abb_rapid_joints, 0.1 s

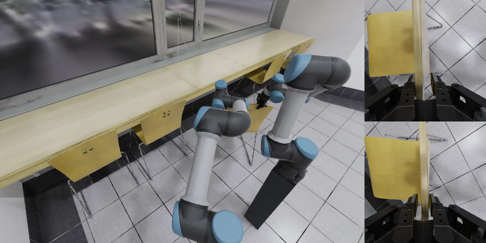R joints -233 -79 127 -149 -79 71, 439 -585 83, 27 -4 -96, -80 54 -25, 20. L joints -234 -30 51 -129 -102 77, 594 -386 50, 2 -37 -93, -73 63 -26, 22. Camera -70 564 941, 58 -46 -68, -62 -78 0
T_ROB_R: MoveAbsJ [-233.1,-78.9,126.7,-149.2,-78.9,71.3], vmax, fine, tool0;
T_ROB_R: g_MoveTo 20.3;
T_ROB_L: MoveAbsJ [-234.5,-30.4,51.2,-129.4,-101.7,76.6], vmax, fine, tool0;
T_ROB_L: g_MoveTo 22.3;

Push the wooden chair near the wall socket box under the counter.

T_ROB_R: MoveAbsJ [-234.3,-77.1,123.7,-148.1,-79.8,65.7], vmax, fine, tool0;
T_ROB_R: g_MoveTo 20.4;
T_ROB_L: MoveAbsJ [-235.0,-31.5,54.5,-133.3,-104.1,71.1], vmax, fine, tool0;
T_ROB_L: g_MoveTo 22.1;
